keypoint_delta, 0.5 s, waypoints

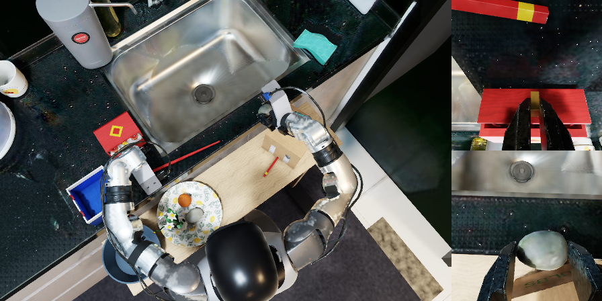R 117 1020 448, -44 68 58, 78 -2 62, 46. L -269 1037 323, -26 89 36, -81 0 -58, 7. Camera 1070, 0 95 30, 100 0 0

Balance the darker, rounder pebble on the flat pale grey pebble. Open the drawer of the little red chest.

R473499454510491507433492456 L508502489513504495501504487
